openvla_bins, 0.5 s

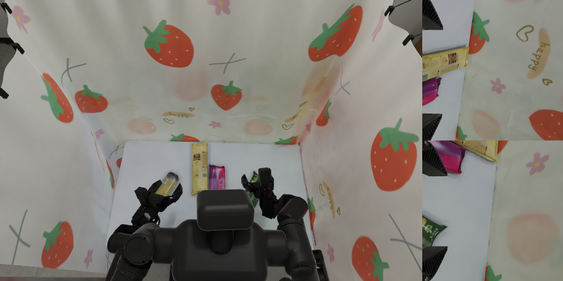R 213 163 1210, -9 -36 93, 99 -9 6, 95. L -176 184 1158, 40 -60 69, 89 7 -46, 108. Camera 1333, 1 -48 -88

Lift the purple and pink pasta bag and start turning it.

87 143 150 109 133 132 223 138 115 143 93 194 118 255
